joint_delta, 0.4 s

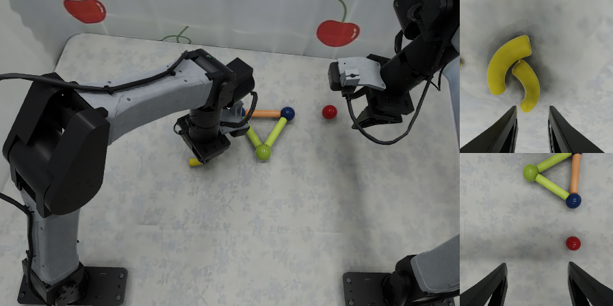R joints 6 100 90 -80 -20 -86, 308 -220 175, -3 34 -94, 100 5 -1, 62. L joints -41 122 91 -70 -2 13, 272 77 45, -10 14 -99, -82 -58 0, 33. Camera -11 2 696, 40 2 -92, 2 -100 -1

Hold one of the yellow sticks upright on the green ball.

R500500500500500500501 L501526470558500500499
